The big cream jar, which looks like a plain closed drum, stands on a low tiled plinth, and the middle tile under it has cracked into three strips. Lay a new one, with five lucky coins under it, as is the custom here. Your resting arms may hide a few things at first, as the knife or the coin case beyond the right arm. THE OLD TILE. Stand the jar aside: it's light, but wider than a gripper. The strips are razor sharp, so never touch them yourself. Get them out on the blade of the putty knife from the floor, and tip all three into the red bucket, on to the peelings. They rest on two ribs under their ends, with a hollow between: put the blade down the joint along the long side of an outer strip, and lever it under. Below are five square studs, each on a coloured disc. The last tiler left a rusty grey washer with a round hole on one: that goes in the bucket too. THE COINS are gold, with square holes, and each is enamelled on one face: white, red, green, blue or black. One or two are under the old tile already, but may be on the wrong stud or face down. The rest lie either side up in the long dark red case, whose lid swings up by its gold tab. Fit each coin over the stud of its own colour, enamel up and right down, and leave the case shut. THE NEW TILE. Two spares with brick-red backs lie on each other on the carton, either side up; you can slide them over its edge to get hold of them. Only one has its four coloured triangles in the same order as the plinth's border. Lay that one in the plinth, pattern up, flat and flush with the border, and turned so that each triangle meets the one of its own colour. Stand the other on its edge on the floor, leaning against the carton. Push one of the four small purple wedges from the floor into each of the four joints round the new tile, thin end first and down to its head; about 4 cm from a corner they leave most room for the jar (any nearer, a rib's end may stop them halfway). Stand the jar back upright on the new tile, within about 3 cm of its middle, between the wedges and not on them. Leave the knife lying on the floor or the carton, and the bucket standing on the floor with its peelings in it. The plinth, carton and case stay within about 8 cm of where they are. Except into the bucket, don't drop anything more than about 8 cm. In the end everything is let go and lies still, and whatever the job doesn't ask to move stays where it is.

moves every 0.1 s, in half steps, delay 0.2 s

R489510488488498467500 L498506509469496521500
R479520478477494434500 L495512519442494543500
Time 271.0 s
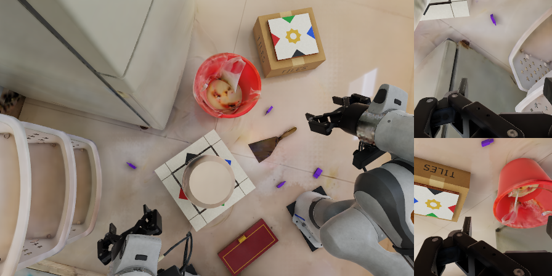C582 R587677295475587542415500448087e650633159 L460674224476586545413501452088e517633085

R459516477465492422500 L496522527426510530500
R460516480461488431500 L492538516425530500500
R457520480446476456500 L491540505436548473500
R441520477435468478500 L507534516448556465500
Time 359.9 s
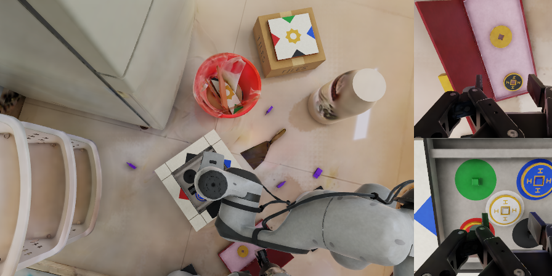C582 R513742243500600501420500440050e606609215 L560739173500600500468500595056e478610118

R594462533500478500500 L545536555
R601468534499476502500 L544542554
R600468536499476502500 L538546545
R599466534497476500500 L524556528
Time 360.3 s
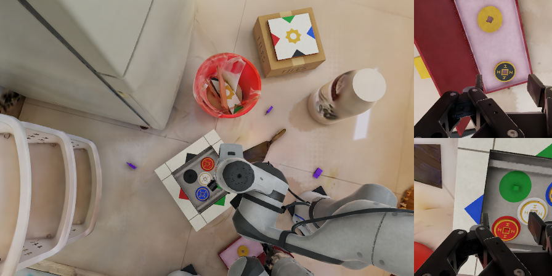C582 R529734249500600501429501430050e622608207 L567744182500600499468500595056e489608128

R597466536498476499500 L513562516
R557480519500486500500 L506564505
R516494503 L506562502
R494504495 L503536503
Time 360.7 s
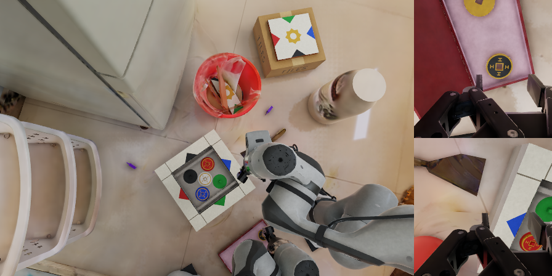C582 R550727258499600500442500419050e639610199 L571758187500600499469501595056e502609143

L503512503
L503494503
hold
hold
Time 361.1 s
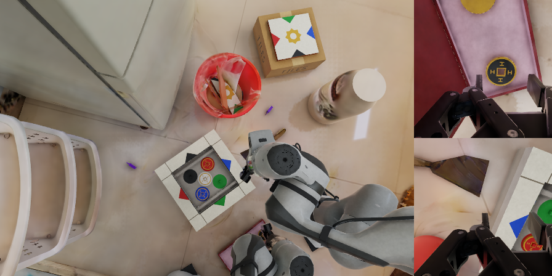C582 R549727257500600501442500418050e640611198 L571762188500600500469500595056e507610148

hold
L501518498
L501536498
L503542503
L501534506
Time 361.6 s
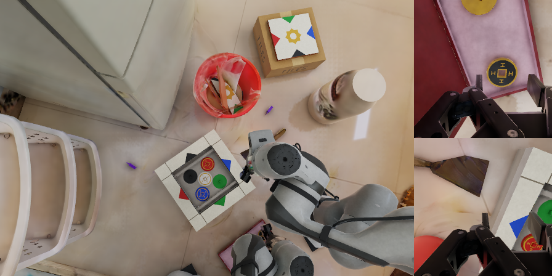C582 R549727257500600500442500418050e640611198 L571764187500600499469501595056e508610149

L502520504
L502516501
L502508501501500498484
L500502503501500498484
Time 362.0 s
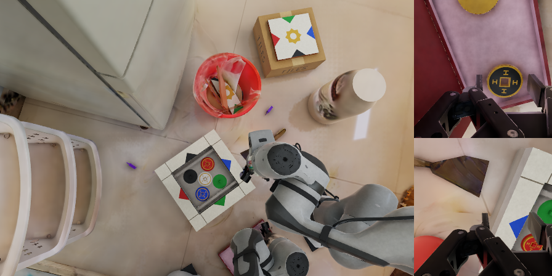C582 R549727257500600500442500418050e640611198 L571770187500600499468501595056e512613156

L500500500503500500460
L500500500502500501460
L500500500500500500460
L500500500500500500460
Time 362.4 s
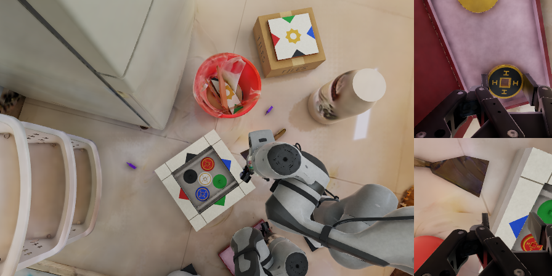C582 R549727257500600500442500418050e640611198 L571771187500600500468500595044e513613157

L500494500
L500490500
L500482500
L498478499
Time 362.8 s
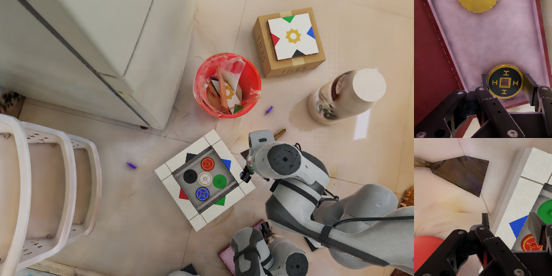C582 R549727257500600500442500418050e640611198 L571770188500600500468500595044e512613156

L498486499
L498494499
hold
hold
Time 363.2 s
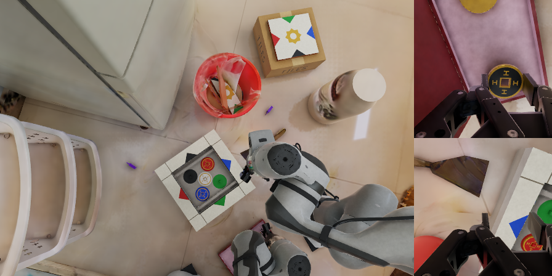C582 R549727257500600500442500418050e640611198 L571768187500600500468500595044e510611152

hold
L502484501
L502466501
L483430502
L465410502500502503490
L435400503502504504490
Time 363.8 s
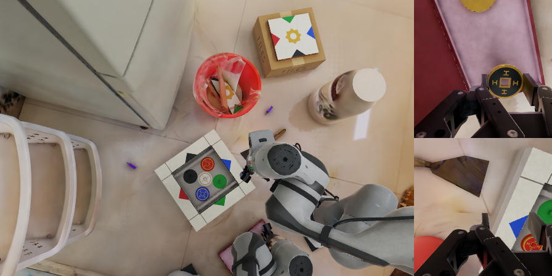C582 R549727257500600500442500418050e640611198 L571763188500600500468500595044e506610148

L421404505503504505490
L414408504503504505490
L417406504503504505490
L413410511503500505490
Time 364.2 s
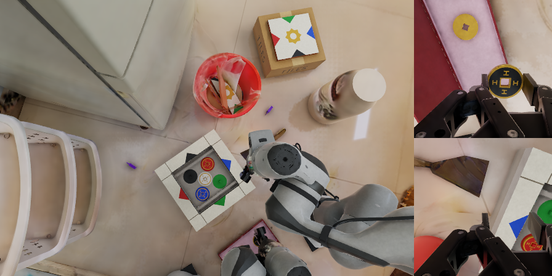C582 R549727257500600500442500418050e640611198 L556740189497600503471496596044e485610122

L407416519502494504490
R497504472495498503500 L400430527500486500490
R495506447489496507500 L397436534500480497490
R491508410487490510500 L393450544501472496490
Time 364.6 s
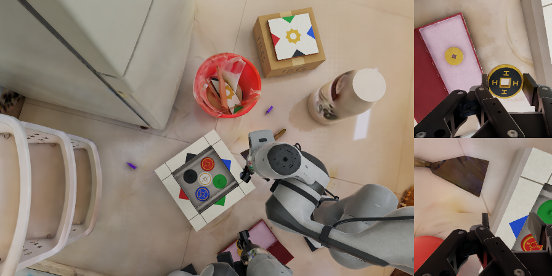C582 R549727256499600500443499418050e641611198 L539724192495600504468495595044e471616104

R491510394484486510500 L394458550499466494490
R490516383484474507500 L395472559496456492490
R489520390486464504500 L397478565495448491490
R490522393491456498500 L405496575494436492490e564460545
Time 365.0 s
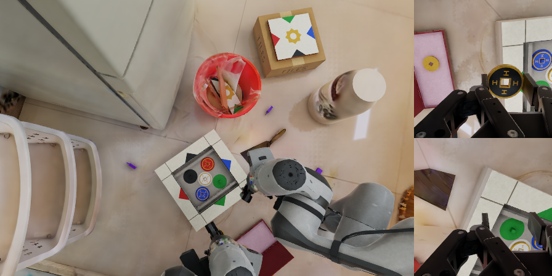C582 R547729237494599489452487413050e648613198 L517714202498600503446497584044e470622094

R492526393495450496500 L417508582492426494490e563448575
R497528391499452494505 L437524583492422494490
R497528394501454496505 L451530579492420494490
R502528393505460497500 L472540575495420496490
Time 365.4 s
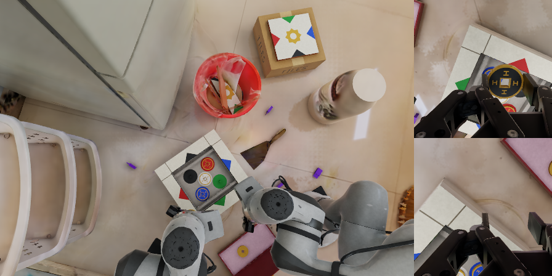C582 R546734214501598482484482403051e649612204 L497714218505600499411505545044e481615103

R505528393508468499500 L483546577496422499490
R511524392516492503500 L510560573498422506490
R511522392518512507500 L527566571498420512490
R512536406518520510500 L534576559498432512490
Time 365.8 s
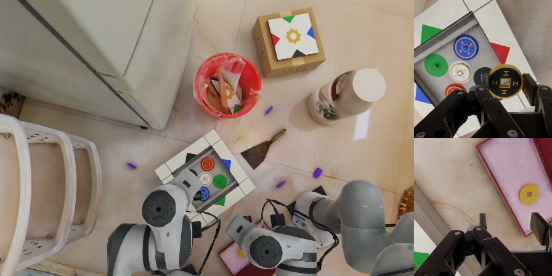C582 R548740188506599489510489401056e643610206 L492725235507600499403507477044e488608127

R510550422516524508500 L528580551500444510490
R503564458509516505500 L509580530499468507490
R496568483504504501500 L504576511501492506490
R493572502 L496554502
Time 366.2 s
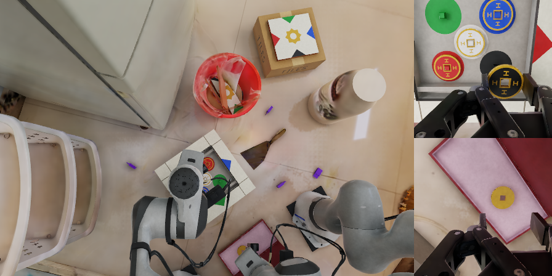C582 R551749172500600500496500400056e635609202 L498742245501600499420500440044e491608147

R495572496 L496538502
R498540493 L499516502
R497512497 L499504502
R498494499
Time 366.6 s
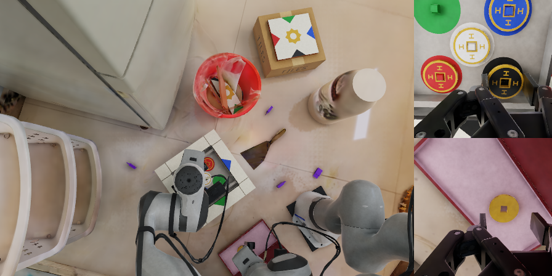C582 R550761172500600500496500400056e620608200 L498751245500600500420500440044e491609156

R503498497
hold
hold
hold
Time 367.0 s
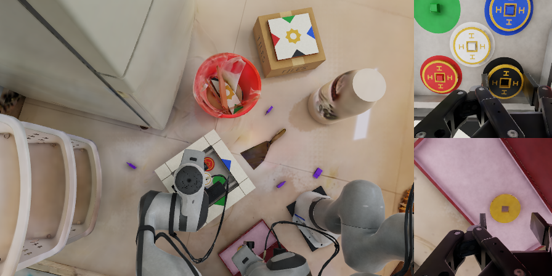C582 R550762172500600500496500400056e618608200 L498751245500600500420500440044e491609156

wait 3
L500502500
L501504498
L501508498
L500512500
L500514503
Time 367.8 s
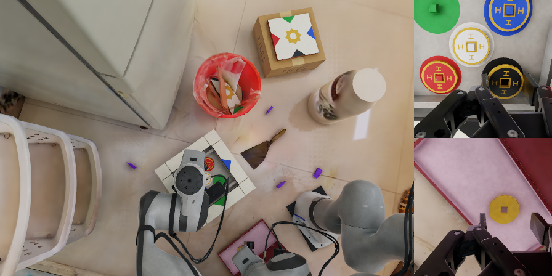C582 R550762172500600500496500400056e618608200 L498751245499600500420499440044e491610156

L500516503
L500510503
L500506500
hold
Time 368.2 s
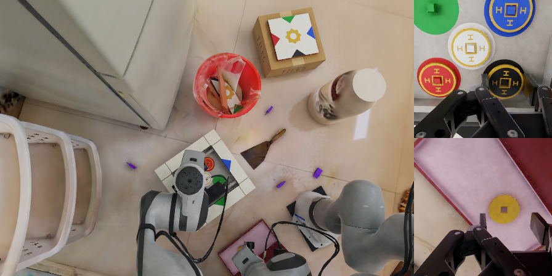C582 R550762172500600500496500400056e618608200 L498753245499600500420500440044e491610158

hold
R500516500
R500534500
R497542503
R496534505
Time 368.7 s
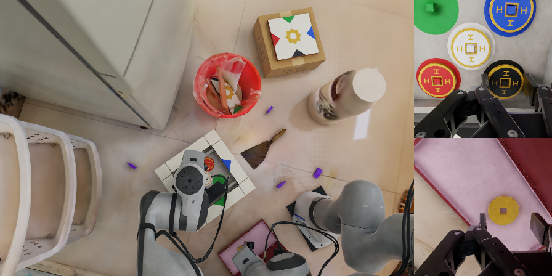C582 R551764172500600500496500400056e615608200 L498753245499600500420499440044e491610158

R496520502
R500516500
R499508502500502500484
R497502503500502500484
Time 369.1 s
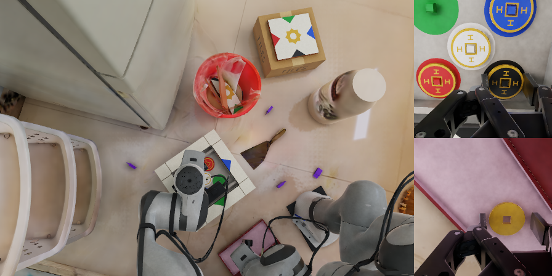C582 R550770172500600500496500400056e603610202 L498754245499600500420500440044e491610158

R497498503500500500460
R500500500500500500460
R500500500500500500460
R500500500500500500460
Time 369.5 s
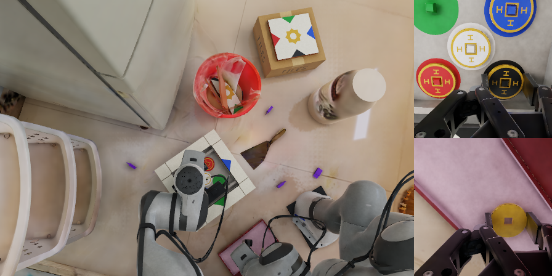C582 R550771172500600500495500400044e601610203 L498754245499600500420500440044e491610158

hold
R500488500 L500502500
R500476500 L500504500
R500442510503506500490 L500502500500500497514
R502420517503512497490 L500500500501500498507
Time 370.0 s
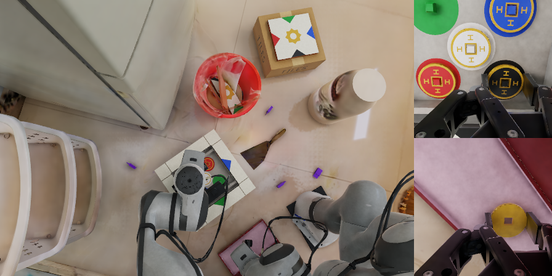C582 R550770171500600499494499400044e605610202 L498754245499600500420500440044e491610158

R500424547504542493490 L500496500500500500507
R498446578504574485490 L502490501
R492464597504582483490 L500458503
R489462589503582484490 L500430503
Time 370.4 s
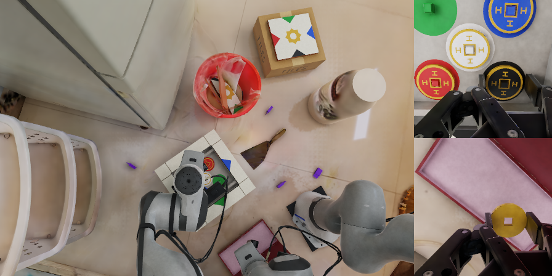C582 R550756178504600501469502405044e628609198 L498754245500600500420500440051e491610158

R491452586498582483490 L506412502498514477500
R490446590495582481490 L510416503496528455500
R483436593485580480490 L526420519499528432505
R482430591481578482490 L544416531501524423505
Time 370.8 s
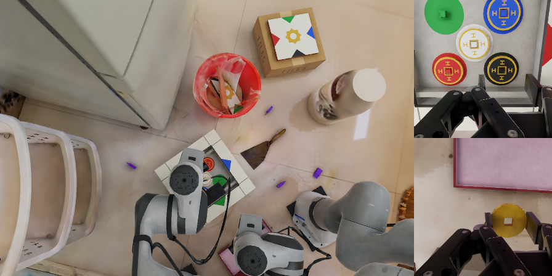C582 R548748197516599494418510443044e631609197 L498741245509600499416506446051e490608149

R482424588472578487490 L565410543506510420505
R478422586468578492490 L568408553508496421500
R475422583463576498490 L565402553517482423500
R474424582461574504490 L558400553520474426500
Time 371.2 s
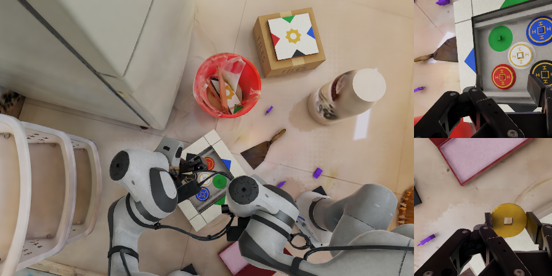C582 R543731219512592463402516507044e628608199 L510720253565576498432558455057e486608151

R474426579459572513490 L537404546530470432500
R474428579459572518490 L525406542541466438500
R477428585457568527490 L482424519555466452500
R479426592458562535490 L447440498565468465500
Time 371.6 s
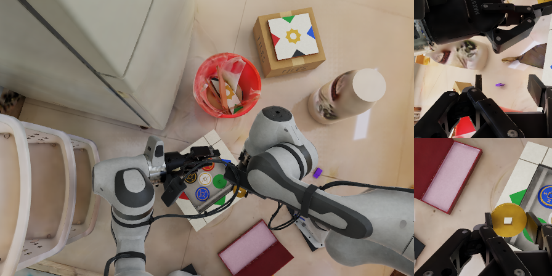C582 R537715237477576439419519555044e628608204 L519699264591531527480590462057e484609151

R490428603462552552490 L464460506552476481500
R493432609466542563490 L508478522539486491500
R501438612471534572490 L554490542520494498500
R501440615478526577490 L558498543506496499500
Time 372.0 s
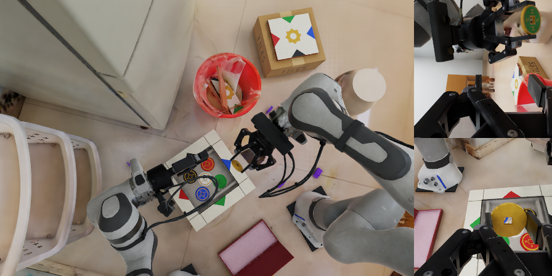C582 R534699260429540441442514580044e627608212 L514691265588502548500600497057e483608148

R472460562485516553490 L534496528
R443478513491508529490 L507492514
R449484484500502510490 L489496501
R490490500 L497496500
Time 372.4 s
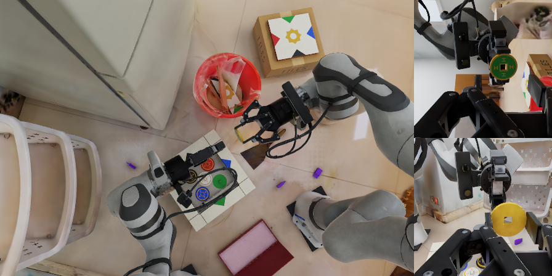C582 R531692274414502450450504586044e620608227 L522691270587501549499600499057e484609152

R513494506 L499496502
R505494497 L499496502
R499496494 L499496502
R503496497
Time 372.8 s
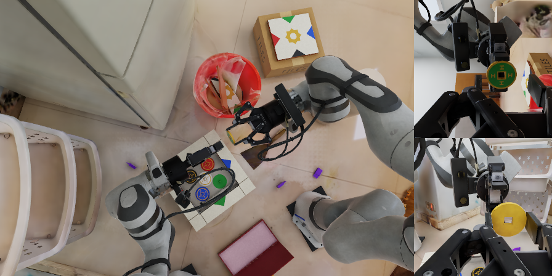C582 R527691273413500451451503587044e619609227 L521691270587501549500600499057e484609151

R503496500
hold
hold
hold
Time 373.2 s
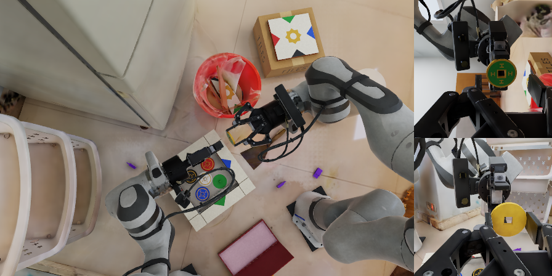C582 R527690273413500451451503587044e619608227 L521691270587500549500600500057e484609152

hold
L514500509
L527502517
L532504524
L526506522
L516504516
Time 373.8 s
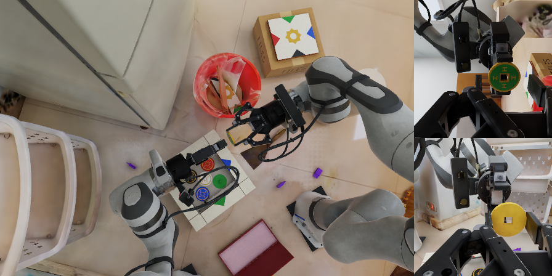C582 R527690273413500451451502587044e619608227 L525690272587500549500600500057e485609152

L514504511
L508502506500500500489
L505502504500500500489
L500502503500500500486
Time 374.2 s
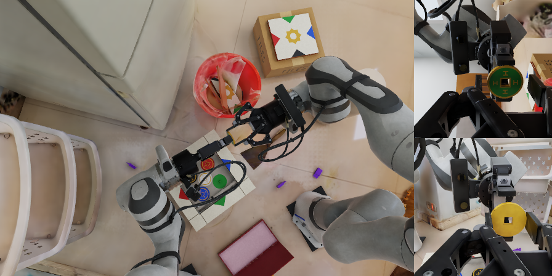C582 R527690273413500451451502587044e619608227 L528690274587500549500600500056e486609154

L500502503500500500494
L502502501500500500460
L502502501500500500460
L502502501500500500460
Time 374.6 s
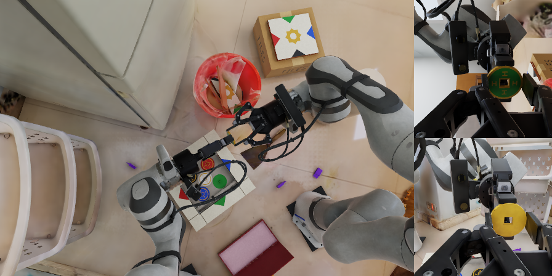C582 R527690273413500451451502587044e619608227 L528691275587500550500600500044e486609155

hold
L500500500
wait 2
R498500499500500500516
R498500499500500500516
R525502513500500500516
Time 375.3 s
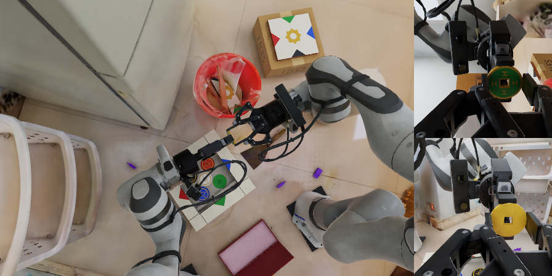C582 R527690273413500451451502587044e619608227 L528691275587500550500600500044e486609155

R551500529500500500510
R571506561515498494500 L477498478491500511490
R567512576530494489500 L459498456482500524490
R556520595545490477508 L471502435468500551490
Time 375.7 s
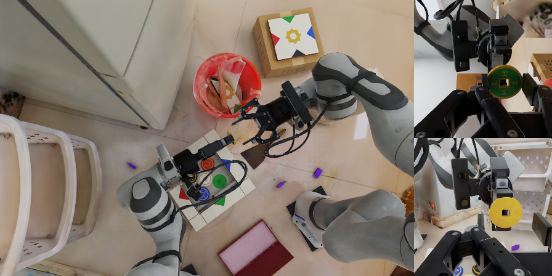C582 R536691279413503451451499587060e619609228 L528692274587504550497600497044e486609149

R554528604553488474508 L499520432457500568490
R553530611556484473511 L515546437454498578490
R555530610553480474505 L507572438453498576490
R558532612553478471509 L498596436453496576490
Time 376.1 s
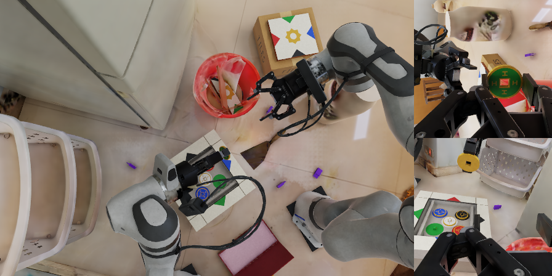C582 R545695298419533451443479580069e619610232 L524694262577547544460588475044e487607132

R556528611553476471505 L498598439453496576490
R556526608548474470508 L499608442457496574490
R556528611547472468500 L495620449460496571490
R557530614545468467506 L495618465468496554490
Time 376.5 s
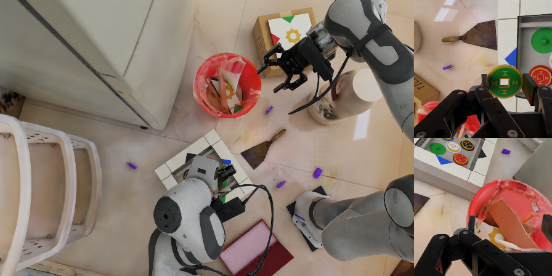C582 R557702322438566459425465557079e614612239 L526714248537590521424543451044e494608128

R558526612541466466500 L496608476477496541490
R559526611538466464500 L492594491491498521490
R559526614538464464500 L496584499498500509490
R558524612535462461500 L493562502
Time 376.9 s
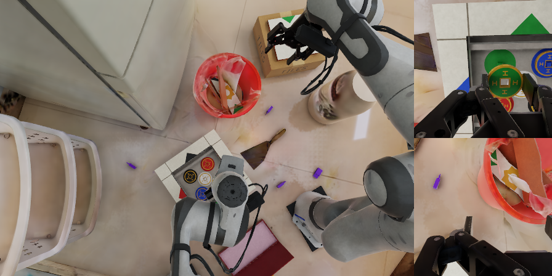C582 R570709348470592475406474520085e607618249 L526741240501600500417501445044e498608145

R559524611532462461500 L494546501
R556528608527464460500 L499518502
R555532603525466461500 L497506500
R536548566516480474500 L497498500
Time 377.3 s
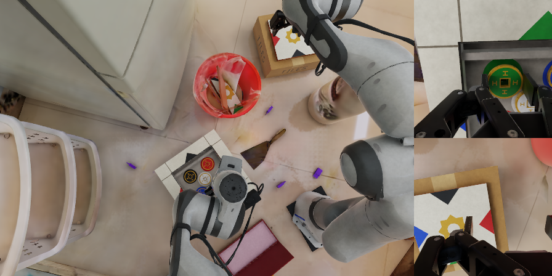C582 R581715372502600495401501488085e600625258 L526751240501600500417501445044e496610155

R518564528506492489500
R513538506
R508506506 L496500499
R503488503
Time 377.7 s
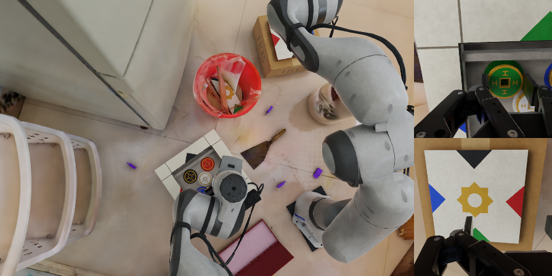C582 R585725380514599502403514478085e596630263 L526751240501600500417501445044e496610156

R506494499
R507500501
R507498501
R504498501
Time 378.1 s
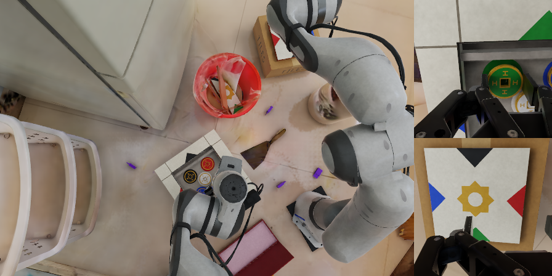C582 R585725380514599503403514478085e596631263 L526751240501600500417500445044e496610155

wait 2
L502502501
L500504503
L502510501
L503512503
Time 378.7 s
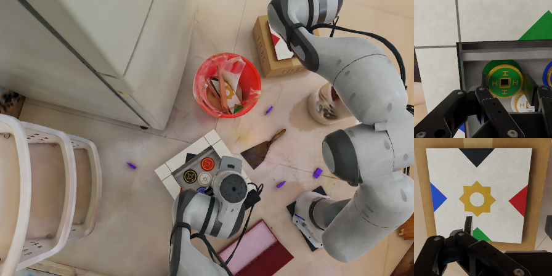C582 R586725380514599503403514478085e596631263 L526751240500600500417500445044e496610156

L502514504
L500512503
L500508503
L502504501
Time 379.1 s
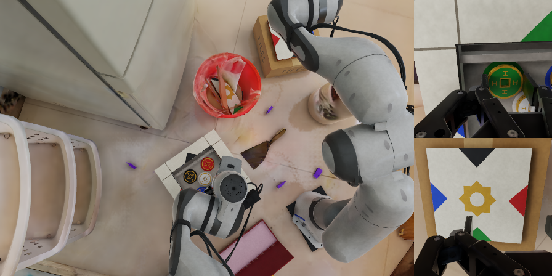C582 R586725380514599503403514478085e596631263 L526753240500600500417500445044e496610157

hold
hold
R500514500 L500504503
R500528500 L500506503
R499548504 L500504500500500500514
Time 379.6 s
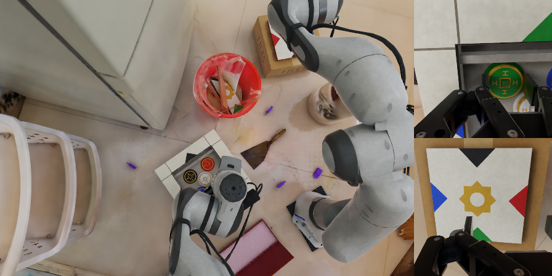C582 R586725380514599502403514478085e596631263 L526753240500600500417500445044e495610158

R498560506 L502502501500500500507
R498560506 L502498501500500500507
R499556504 L502494501
R500542503 L501458498
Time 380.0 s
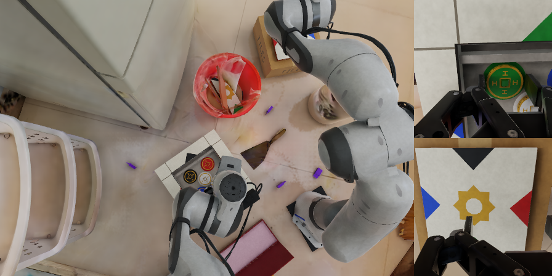C582 R586735380514599502403514478085e595633265 L526754241500600500417500445051e495610158

R502534504 L502426494502500501500
R502528504 L529420462522500521500
R502528504 L554444428541498541500
R507520504 L569476394553494549500
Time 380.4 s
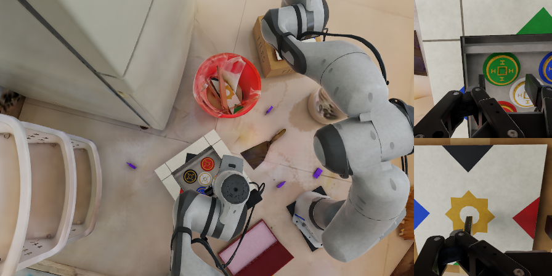C582 R587744381514599502403514479085e594636268 L527741240495600506417499445051e500610143

R512508505 L561480395556490546500
R515502504 L553488391548486529500
R513502506 L553490383541482516500
R523504506 L541492378530480499500
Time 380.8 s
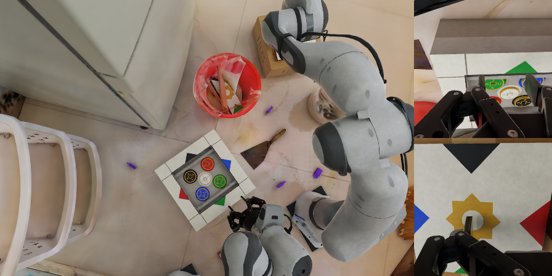C582 R589746381514599502403514479085e594637269 L540737220467587537420495440051e508613115

R534504510 L539496377523480488500
R538504511 L536498374513484477500
R534502510 L533500372507486469500
R532502508 L535500373500490469500
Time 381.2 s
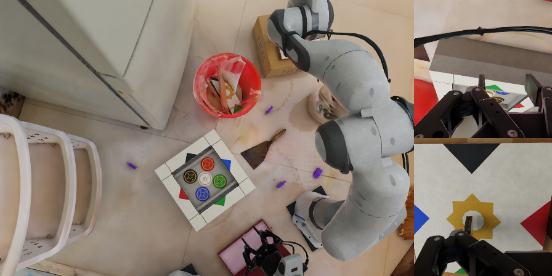C582 R594746382514599502403514479085e595637269 L550736194463578550430512429051e501622092

R534504510 L536500374494492472500
R536504509 L549496380488500493500
R534504510 L558492385485510511500
R525502508 L573490418494524539500e587476523
